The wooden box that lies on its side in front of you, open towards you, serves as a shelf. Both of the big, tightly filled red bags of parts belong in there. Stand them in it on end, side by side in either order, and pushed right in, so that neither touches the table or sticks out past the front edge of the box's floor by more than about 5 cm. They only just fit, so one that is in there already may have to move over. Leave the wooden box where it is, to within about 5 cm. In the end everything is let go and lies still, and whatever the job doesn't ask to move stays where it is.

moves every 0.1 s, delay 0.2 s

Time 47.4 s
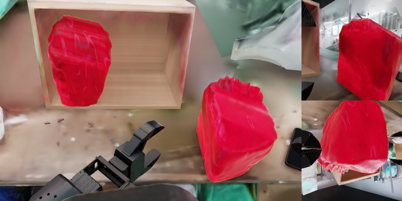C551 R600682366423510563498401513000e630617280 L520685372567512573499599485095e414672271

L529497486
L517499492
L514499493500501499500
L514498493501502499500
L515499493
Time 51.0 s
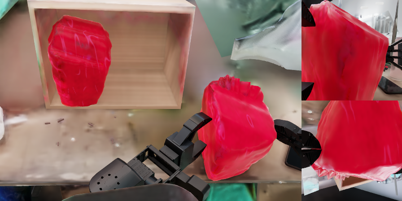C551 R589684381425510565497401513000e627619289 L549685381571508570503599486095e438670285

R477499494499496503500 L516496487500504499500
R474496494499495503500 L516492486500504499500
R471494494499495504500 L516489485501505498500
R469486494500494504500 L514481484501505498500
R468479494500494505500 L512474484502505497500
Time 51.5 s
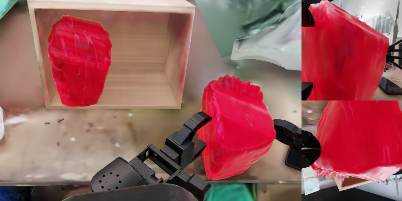C551 R588684381426511566497401513000e628619288 L549685381571508570503599486095e437668287

R467471495501494505500 L511466484502505497500e491492507
R465467496501494505500 L510463484502505497500e489490508
R470475496501495505500 L514470483503506497500
R474485495501495505500 L519481482502506497500
R476490494501494505500 L521486482501506497500
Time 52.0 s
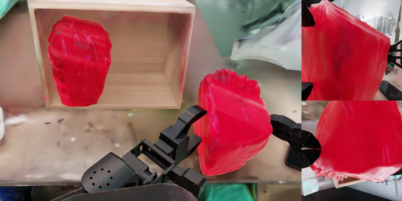C551 R584678381425512565496401513000e629617283 L545678381570508571503599486095e432666288

R476490495501494505500 L521486482501506497500
R476491495500495505500 L521486482502506498500
R476491495500495505500 L521486482502506498500
R476491495500494504500 L521486482502506497500
R476492494500494504500 L521487482501506497500
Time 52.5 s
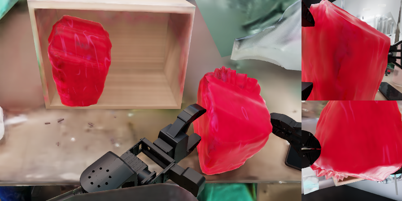C551 R583677381425511566497401513000e630616282 L545677381570508571503599486095e431665288

R476492494500494504500 L521487482501506497500
R471491494500494504500 L515486482501506498500
R465491494500494505500 L509486482502506498500
R461489494501494505500 L505484483502506497500
R461489494500494505500 L505484483502506497500
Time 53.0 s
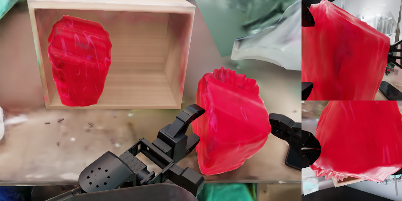C551 R582677381425511565496401513000e630616282 L543678381570508571502599486095e430665288

R462489494500494505500 L506485483501505497500
R462489493501494504500 L506485483501505497500
R462489493500494504500 L506485483501506497500
R466489493500494505500 L510485483502506498500e494495502
R466488493501494505500 L510484484502506498500
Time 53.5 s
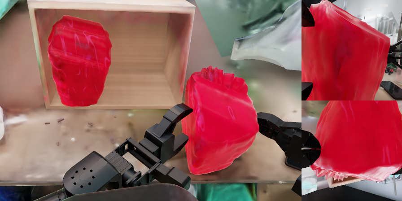C551 R574677381425511565497401513000e630616282 L536677381570509571503599486095e424665286

R464489493501495504500 L507485484502505498500
R462489492500494504500 L505486484502505497500
R462488492500494505500 L505485484501505497500
R462489492501494505500 L505485485501505497500
R461489492501494504500 L504486485502505497500
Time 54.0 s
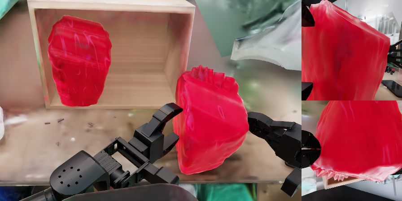C551 R568676381425511565497401514000e630616281 L530677381569509571502599486095e419663285

R461490492500494504500 L504487485502505498500
R466490491500494504500 L508486485501506498500
R466489492500494504500 L508486486501506497500
R464489493501494504500 L506486487502505497500
R462489493501494504500 L504486487502505498500
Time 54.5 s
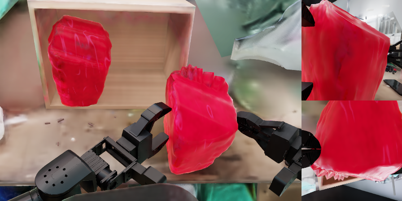C551 R562676381425511565498401514000e630616282 L523677380569509571502599485095e413662283

R462489492500494504500 L504486487501505498500
R463489492500494504500 L503486487501505498500
R463489492501494504500 L503486487502505497500
R463489492501494504500 L503486488502505497500
R467489492501494504500 L508487488502504498500
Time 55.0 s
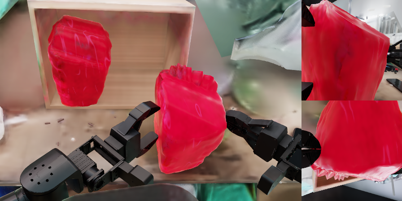C551 R555676381424511565498401514000e629617284 L516676381569510572502599485095e409661281

R467490492501494504500 L508487489501504498500
R465490493500494504500 L505487489501505498500
R462489493500494504500 L503487490502505498500
R463489493501494504500 L503486491502505498500
R463488493501494504500 L503486491502505497500
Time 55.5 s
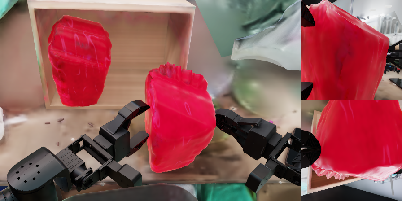C551 R549676382424510564499401514000e628617287 L510676381569510572501599485095e405659279

R463489492501494504500 L503487492502504497500
R464489492500494503500 L503488492501504498500
R467490491500494503500 L506488492501504498500
R468489491501494504500 L508487493502504498500
R468488492501494504500 L508487493502504498500
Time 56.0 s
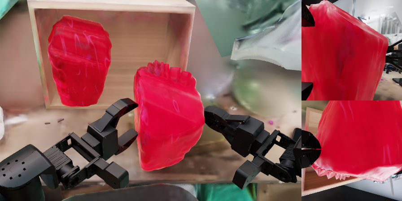C551 R542676384424510564499401514000e627617290 L503676382569510572502599485095e401657277

R468489492501494504500 L508488493502505498500
R469489491501494503500 L509488493502505498500
R469489491501494503500 L509488493502504498500
R470489491500494504500 L510488493501504497500
R470488491500494504500 L511488493501504497500
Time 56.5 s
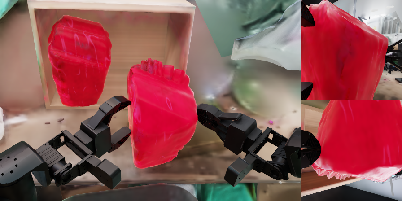C551 R538676385424510565499401514000e625618293 L499675383569510572501599485095e399656277

R471488490501493503500 L511488493502505498500
R471488490501493503500 L512487492502505498500
R472488490501494504500 L512487492502504498500
R473488491501494504500 L514487492502504497500
R474487490501494504500 L514487491502505497500
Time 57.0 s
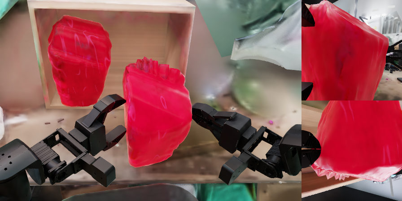C551 R535676386424510564499401515000e624618295 L496676384568511572501599484095e398655276

R474488490501494503500 L514488491502505498500
R474488490501494503500 L515487491502505498500
R474488490501494503500 L515487491502504498500
R474488490501494504500 L515488491502504498500
R474487490501494504500 L515488491502505497500
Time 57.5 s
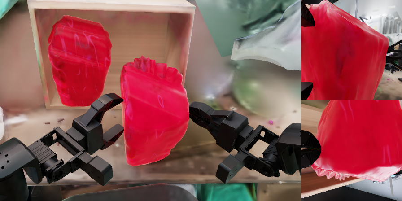C551 R533676387424510564499401515000e624618296 L495675385568510572501599485095e397654276

R474487490502494503500 L515487491502505497500
R474488490502494503500 L515487491501505498500
R474487490501494504500 L515487491502505498500
R474487489501494504500 L515487491502505498500
R474488490501494504500 L515488491502504497500
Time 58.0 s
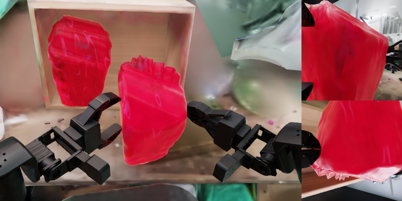C551 R532676388424510564499401514000e623618297 L493675386568511572501599485095e397654276

R474488490501494503500 L515488491502504497500
R476488489501494503500 L516488490502505497500
R477488488501494503500 L517488490501505498500
R477488488501494504500 L518488490501505498500
R477487488501494504500 L518487490502504498500
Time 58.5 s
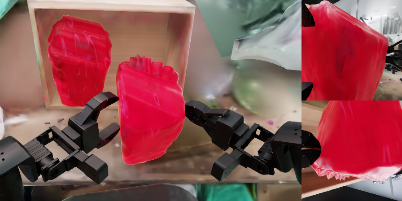C551 R531676388424510564499401515000e623618298 L492675386568510572501599485095e397654276

R477487488501494504500 L518488490502504497500
R477488488501494503500 L518488489502505497500
R477488488501494503500 L518488489502505497500
R477488488501494503500 L518488490502505498500
R477488488501494504500 L518488490502505498500
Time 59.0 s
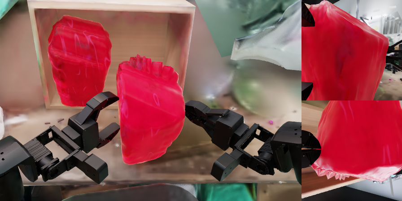C551 R531676388424510564499401515000e623618298 L492675386568510572501599485095e397654276

R476487494501495504500 L518488496501505498500
R476487499501496504500 L517488501501506498500
R476487502501496503500 L518488504501507498500
R476486503502496503500 L518487505502507497500
R476486503502496503500 L519487505502507497500
R476486503501497503500 L519488504501507498500
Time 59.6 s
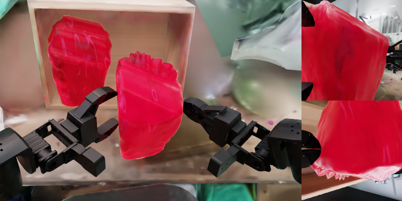C551 R530676391425510566500401515000e621619300 L491675390570511571501599484095e398653279

R477486501501496503500 L520487501501507498500
R477486502502495503500 L520488501501506497500
R477487504501495504500 L521489502501506497500
R477487505501495504500 L521488504502506498500
R477486505502495503500 L522487504502506498500
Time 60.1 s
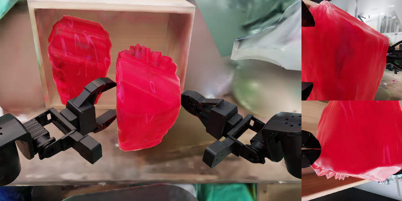C551 R529676397427511567500401516000e619619304 L490675397572511569500599483095e402651285

R477486505502495503500 L522488504502505497500
R476486505501495504500 L522488504501505497500
R476486503501495504500 L522488502501506497500
R476487504502495503500 L522488502502506498500
R476488505501494503500 L523489503502505498500
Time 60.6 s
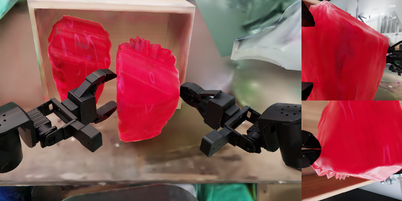C551 R529676404428510568501401516000e615619308 L490675404572511568500599483095e408649290

R476488505501494504500 L523488504501505498500
R476488505501494503500 L524488504501506497500
R475488505501495503500 L523488504502506497500
R475488506501495504500 L523488505502505498500
R475488504501494504500 L524488503502505498500
